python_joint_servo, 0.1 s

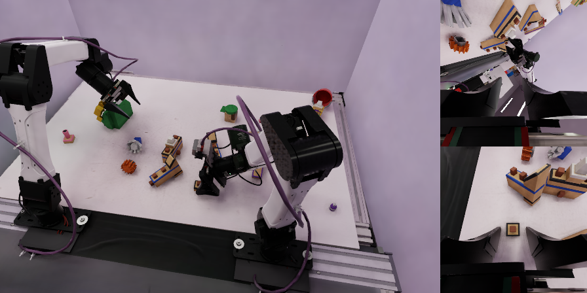R joints 28 83 23 7 -52 -48, 176 -78 27, -5 88 -48, 100 7 2, 62. L joints -2 114 95 -86 52 -29, 304 155 184, -17 -78 -60, 64 -55 54, 50. Camera -346 -219 727, 70 11 -71, 15 -99 0
right.servo_j([0.492, 1.455, 0.400, 0.125, -0.912, -0.845])
right.gripper.move(0.062)
left.servo_j([-0.038, 1.995, 1.653, -1.495, 0.906, -0.509])
left.gripper.move(0.050)

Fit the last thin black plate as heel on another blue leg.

right.servo_j([0.497, 1.471, 0.399, 0.138, -0.900, -0.834])
